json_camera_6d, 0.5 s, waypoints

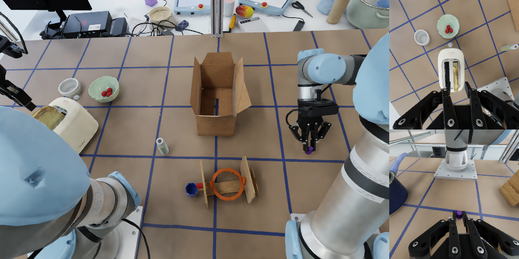R 402 63 764, 12 96 26, -99 11 3, 21. L -506 -76 655, 8 49 87, 88 37 -29, 41. Camera 775, -8 -49 -87
{"right": {"position": [0.402, 0.063, 0.764], "rotation": [-0.001, 0.257, -0.966, -0.993, 0.113, 0.031], "gripper": 0.021}, "left": {"position": [-0.506, -0.076, 0.655], "rotation": [0.462, -0.789, 0.405, 0.884, 0.370, -0.286], "gripper": 0.041}}

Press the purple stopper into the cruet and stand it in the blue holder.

{"right": {"position": [0.407, 0.053, 0.768], "rotation": [-0.046, 0.345, -0.937, -0.992, 0.097, 0.084], "gripper": 0.000}, "left": {"position": [-0.506, -0.076, 0.655], "rotation": [0.462, -0.789, 0.405, 0.884, 0.371, -0.286], "gripper": 0.041}}
